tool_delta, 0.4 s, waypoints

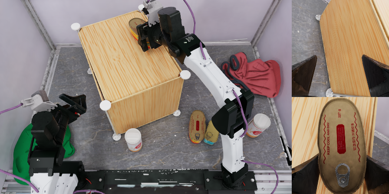R -16 637 644, -54 39 74, 81 1 58, 67. L -289 707 395, -3 20 98, 82 -56 14, 84. Camera 961, -3 86 50, 100 3 0

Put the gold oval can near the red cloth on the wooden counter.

R504504503494504501517 L500500500
